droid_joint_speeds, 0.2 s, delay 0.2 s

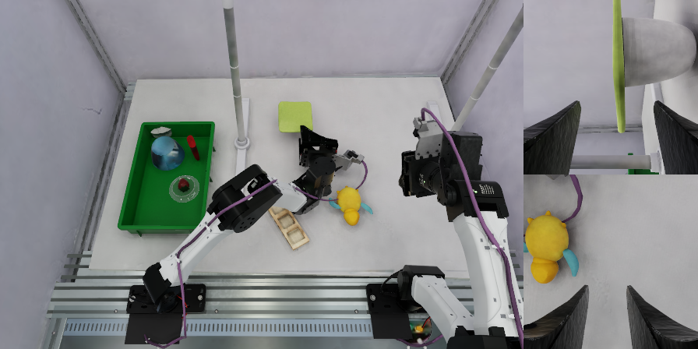R joints -3 49 53 -49 -10 -10, 236 -293 199, 70 14 -71, 19 -98 0, 30. L joints -55 149 90 57 -54 92, 457 -69 82, 100 -1 -1, -1 3 -100, 58. Camera -171 20 941, 50 4 -87, 1 -100 -4

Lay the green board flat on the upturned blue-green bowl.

[0.00, 0.00, 0.00, 0.00, 0.00, 0.00, 0.65, 0.02, 0.05, 0.10, -0.02, 0.00, 0.00, 0.33]
